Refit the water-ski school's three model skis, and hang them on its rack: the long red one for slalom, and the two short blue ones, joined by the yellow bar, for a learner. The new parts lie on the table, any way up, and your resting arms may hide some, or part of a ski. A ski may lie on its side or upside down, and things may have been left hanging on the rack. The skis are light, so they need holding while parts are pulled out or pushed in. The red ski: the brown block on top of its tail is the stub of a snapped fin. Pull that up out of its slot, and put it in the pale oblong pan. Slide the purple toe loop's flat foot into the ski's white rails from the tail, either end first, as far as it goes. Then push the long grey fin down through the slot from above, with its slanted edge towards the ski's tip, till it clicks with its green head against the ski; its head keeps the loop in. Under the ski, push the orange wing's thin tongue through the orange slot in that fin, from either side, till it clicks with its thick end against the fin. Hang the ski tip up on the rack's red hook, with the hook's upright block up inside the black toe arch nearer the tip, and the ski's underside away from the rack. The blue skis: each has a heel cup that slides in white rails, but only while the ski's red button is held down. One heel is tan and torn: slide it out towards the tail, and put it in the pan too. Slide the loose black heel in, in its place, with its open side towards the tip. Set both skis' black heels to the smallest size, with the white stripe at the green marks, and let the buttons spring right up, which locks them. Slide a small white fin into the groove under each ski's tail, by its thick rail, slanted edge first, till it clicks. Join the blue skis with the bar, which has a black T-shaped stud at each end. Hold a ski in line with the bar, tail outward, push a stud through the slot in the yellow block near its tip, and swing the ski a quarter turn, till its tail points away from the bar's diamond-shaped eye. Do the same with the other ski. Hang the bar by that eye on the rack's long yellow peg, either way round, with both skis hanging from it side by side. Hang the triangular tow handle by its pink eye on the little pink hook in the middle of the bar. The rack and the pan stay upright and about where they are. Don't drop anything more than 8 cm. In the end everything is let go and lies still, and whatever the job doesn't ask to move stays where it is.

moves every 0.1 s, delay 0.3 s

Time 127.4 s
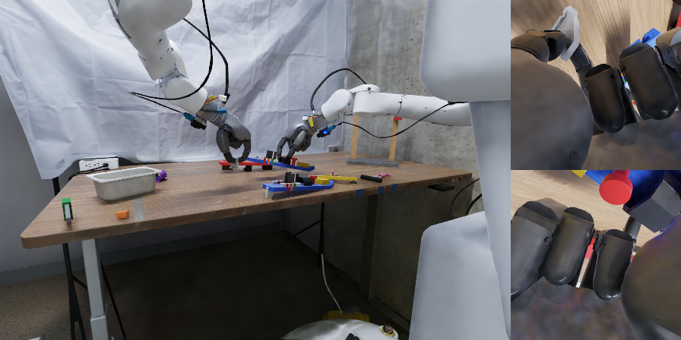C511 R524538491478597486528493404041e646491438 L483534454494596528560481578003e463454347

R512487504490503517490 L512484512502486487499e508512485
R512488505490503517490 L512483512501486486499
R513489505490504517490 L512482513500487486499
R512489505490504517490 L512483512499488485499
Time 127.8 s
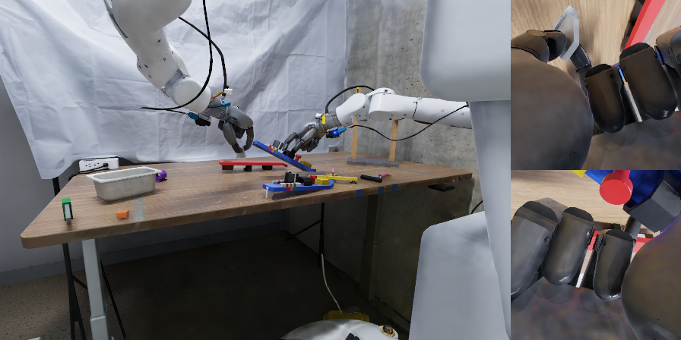C511 R528533491455586474527485405041e655493430 L488526459505594534538466586003e465455341

R511489504490503517490 L513483512498488485499
R511489504490503517490 L512484513496488485499e508514495
R511488504490503517490 L512483513496489485499e508517497
R511488504490503517490 L512481513496490484499
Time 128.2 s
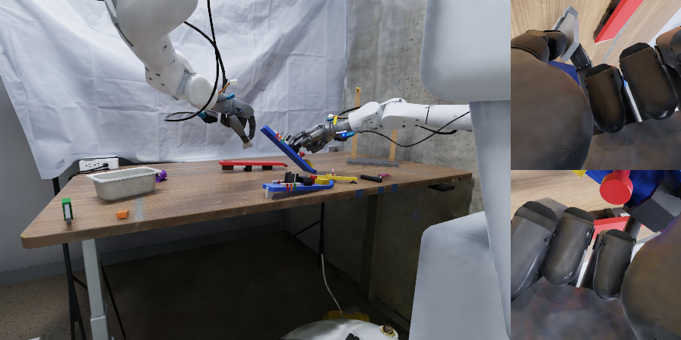C511 R532529492436568465528478407041e660494423 L492519465518592536514461591003e467458337

R510489503490503517490 L511482513495491484499
R510489503490503517490 L511483513493493483499
R510489503490503517490 L511482513493493483499
R506492503494502510490 L510481514493494484499
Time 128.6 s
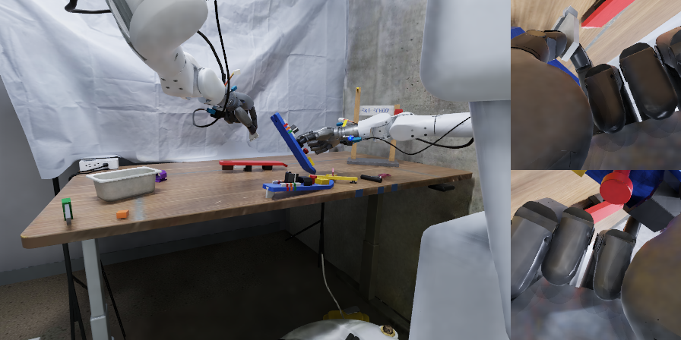C511 R537524493421545459531471409041e660496418 L497512470533588534491468594003e469463336

R501497501498501504490 L511482513493495483499
R498496500 L511482514493496483499
R498496500 L511483513493497483499
R498495500 L510483513492498483499
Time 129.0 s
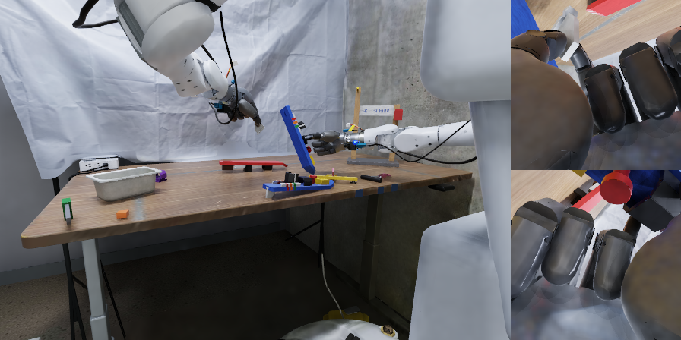C511 R540522494413526458533467412041e659498414 L501506474551581528475483595003e471467339

R498495500 L508484513492499482499
R499496500 L508484514492500482499
R499496500 L508484514492500483499
R499497500 L508484514493501483499
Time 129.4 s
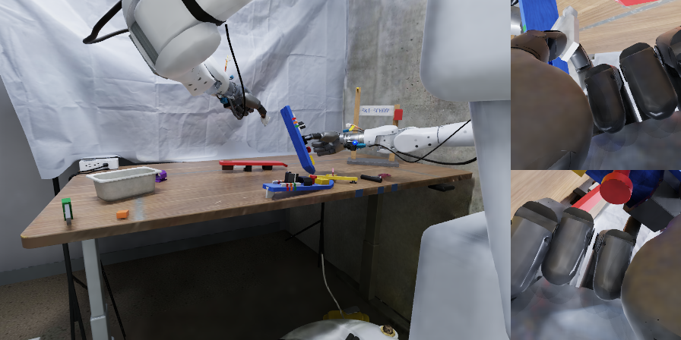C511 R540522494413525458533467412041e658498414 L506500479569569521470501595003e472470344

L508484513493502482499
L507485513493503482499
L507485513493504482499
L503490509496503490499
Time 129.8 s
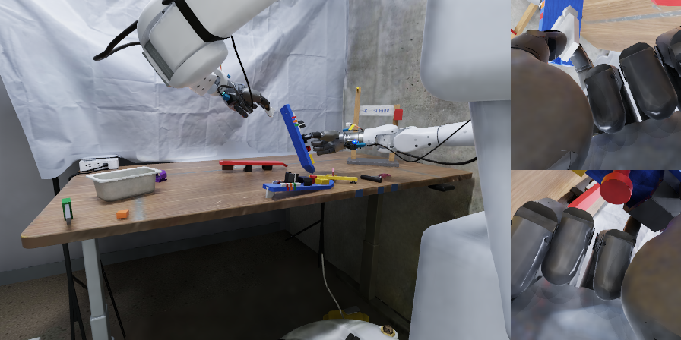C511 R540521494413525458534467412041e658498413 L509494483585551513473520594003e473474351

L503492508497502491499
L504490507496503489499
L505492507496503489499
L502495506498502494499
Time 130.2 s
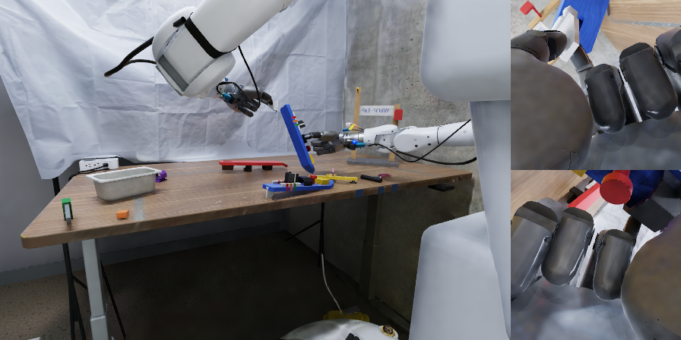C511 R540521494413525458534467412041e658498413 L512490487594534506483532593003e475476359

L502495505499501495499
L503494505498502494499
L504494505497502493499
L503494505498502492499
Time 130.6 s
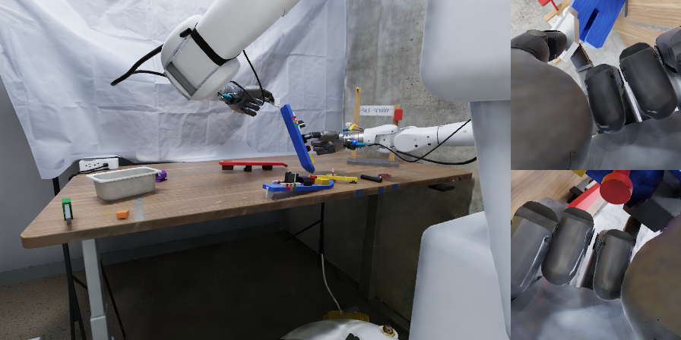C511 R540521494413525458534467412041e658498413 L514487489597522502490538592003e476477364

L503494505498502492499
L502496503498501496499
L501497502
L500498500
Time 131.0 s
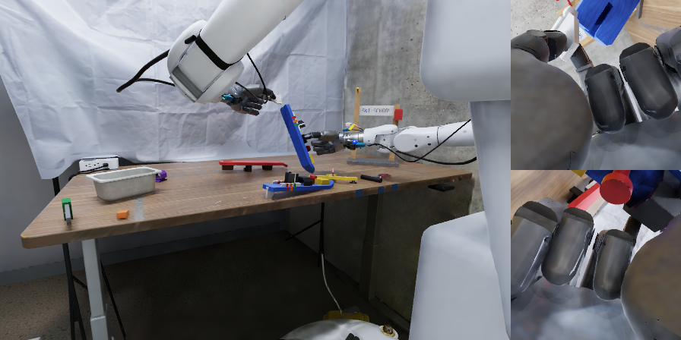C511 R540521494413525458534467412041e658498413 L515485490599512498496541591003e478478367

L500498500
L500498500
L500498500
hold
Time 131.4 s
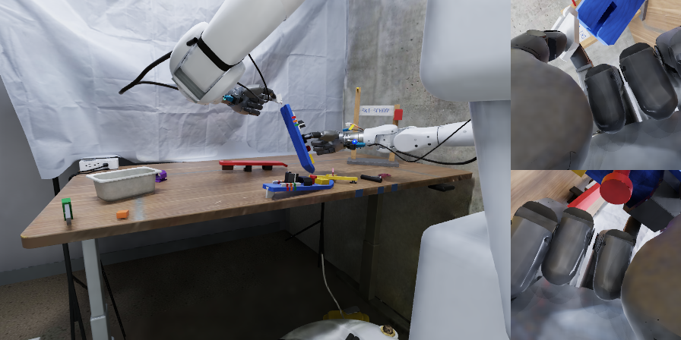C511 R540521494413525458534467412041e658498413 L515485491599510498498543590003e478478368

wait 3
L500499505501493498499
L500498509502486496499
L502501507502484495499
L503502506501484496499
L503501507501483496499
L503500506502485496499
L504502502501491497499
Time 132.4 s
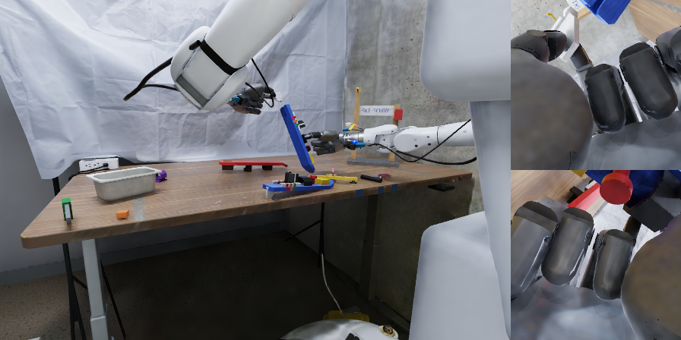C511 R540521494413525458534467412041e658498413 L515483495598506517483540590003e480482362

L503505502500492497499
L502505504501490497499
L505508501501493498499
L506509498
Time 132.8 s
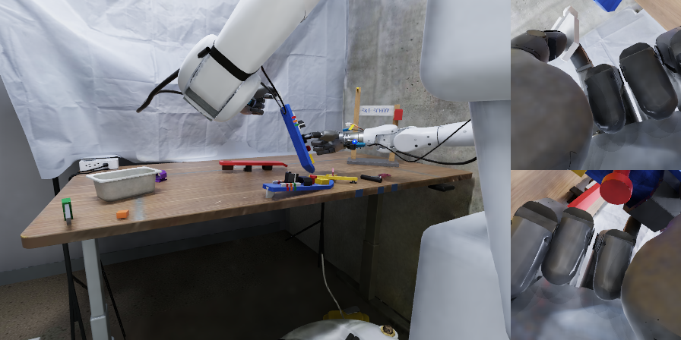C511 R540521494413525458534467412041e658498413 L515483498594501534468540586003e485486356

L503507498
L502505499
L501504500
L501504500
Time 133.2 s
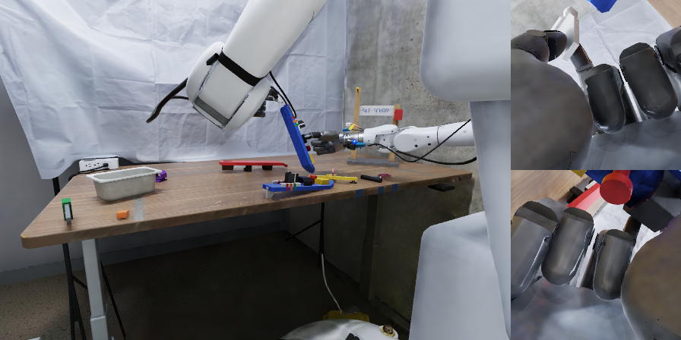C511 R540521494413525458534467412041e658498413 L516484499591499541462539584003e488488353

L500504500
L500503500
hold
hold
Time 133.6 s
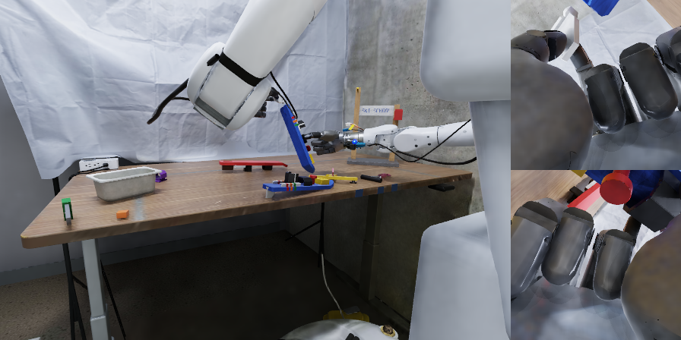C511 R540521494413525458534467412041e658498413 L517485498591499541463539584003e488489353

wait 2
L501503499
L502506498
L503508498
L503508499
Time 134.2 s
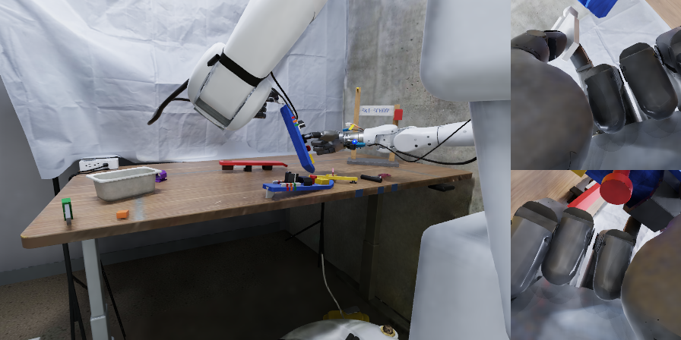C511 R540521494413525458534467412041e658498413 L517485498591499541462539584003e488489353

L502505499
L502505499
L503506499
L502505499
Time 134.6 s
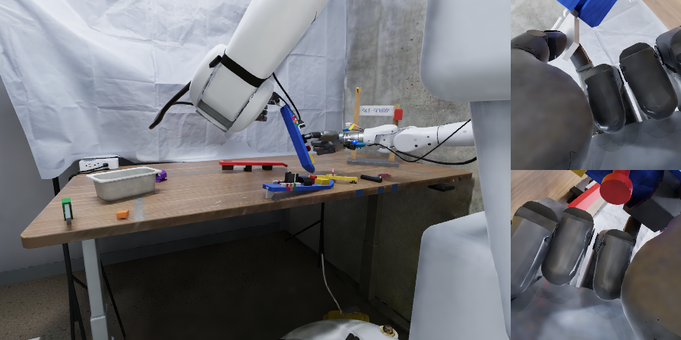C511 R540521494413525458534467412041e658498413 L518488498591499542462539584003e489489352

L501503499
hold
hold
hold
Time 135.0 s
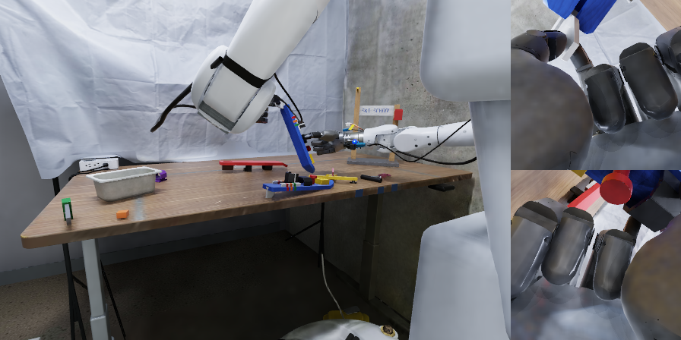C511 R540521494413525458533467412041e658498413 L518489498591499541462539584003e490490352

L502504499
L504509498
L505512498
L504511498
L503507499
L503507499
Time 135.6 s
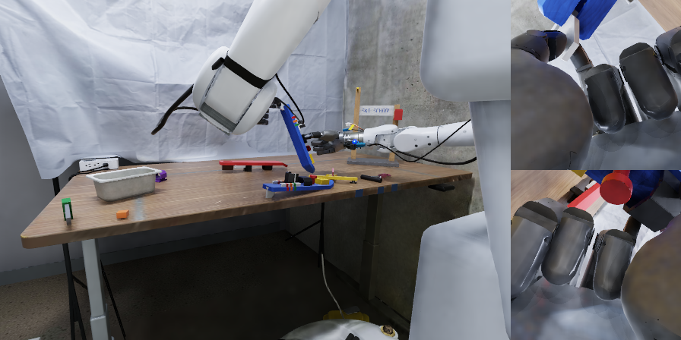C511 R540521494413525458533467412041e658498413 L519491497591499541462539584003e490490352

L504509498
L503507499
L502506499
L502506499
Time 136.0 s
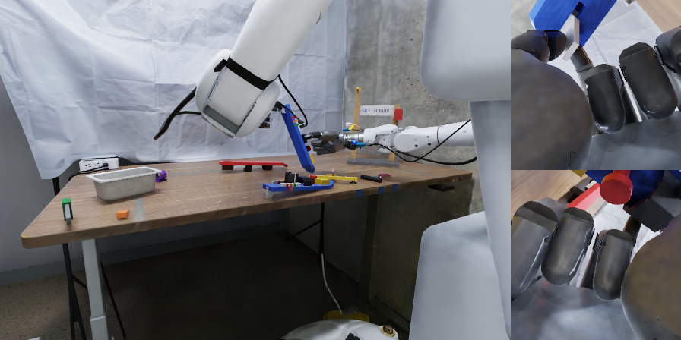C511 R540521494413525458533467412041e658498413 L520494497591498541462539584003e491491352

L502505499
L502505499
L502505499
L502504499
